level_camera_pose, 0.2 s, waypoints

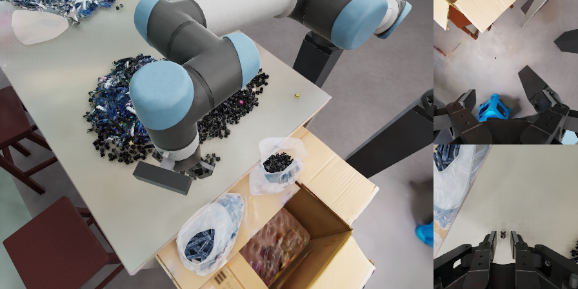R -68 507 184, 0 100 0, -95 0 31, 21. L 566 268 283, 1 100 1, 3 -1 100, 85. Camera 552, 0 89 45, 100 0 0
R483627296500600500405500531021 L641567321501600501503499600085

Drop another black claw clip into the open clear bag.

R483628296500600500405500531021
